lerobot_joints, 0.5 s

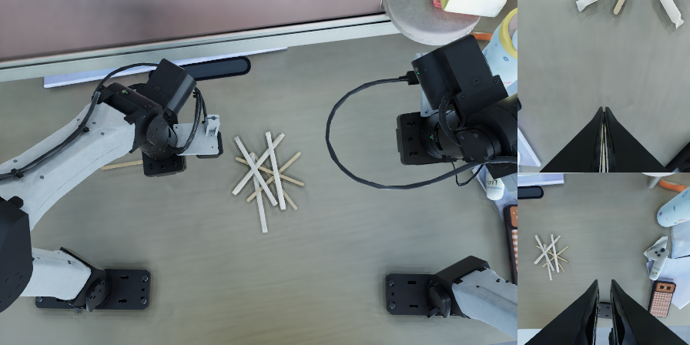R joints 27 71 75 -78 5 19, 220 -214 217, 29 5 -96, 13 -99 -1, 19. L joints -29 91 55 -51 0 51, 239 175 49, 5 -4 -100, -98 -17 -5, 4. Camera 1 -1 856, 25 2 -97, 2 -100 -2
{"right_j1.pos": 27.2, "right_j2.pos": 70.6, "right_j3.pos": 75.2, "right_j4.pos": -78.4, "right_j5.pos": 5.1, "right_j6.pos": 19.2, "right_grip.pos": 19, "left_j1.pos": -29.2, "left_j2.pos": 90.8, "left_j3.pos": 55.3, "left_j4.pos": -50.7, "left_j5.pos": 0.4, "left_j6.pos": 51.1, "left_grip.pos": 5}

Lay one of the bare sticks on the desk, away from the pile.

{"right_j1.pos": 42.2, "right_j2.pos": 75.3, "right_j3.pos": 70.6, "right_j4.pos": -73.5, "right_j5.pos": 7.6, "right_j6.pos": 35.0, "right_grip.pos": 18, "left_j1.pos": -26.6, "left_j2.pos": 93.7, "left_j3.pos": 49.7, "left_j4.pos": -45.4, "left_j5.pos": 1.0, "left_j6.pos": 54.7, "left_grip.pos": 0}
